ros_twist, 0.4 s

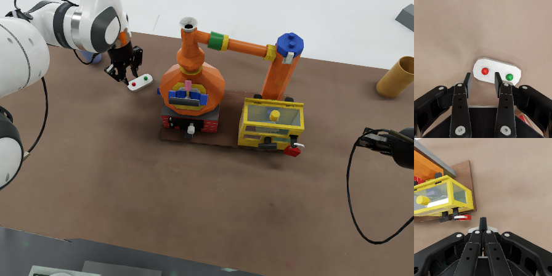R 465 -294 232, 48 24 -84, -8 -95 -31, 0. L 677 364 53, -1 0 -100, 87 -50 -1, 39. Camera 140 4 763, 45 8 -89, 19 -98 1

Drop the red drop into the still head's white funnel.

right_twist: {linear: {x: 0.000, y: 0.000, z: 0.000}, angular: {x: 0.00, y: 0.00, z: 0.00}}
right_gripper: {position: 0.000}
left_twist: {linear: {x: 0.001, y: -0.001, z: -0.035}, angular: {x: 0.00, y: 0.00, z: 0.00}}
left_gripper: {position: 0.040}
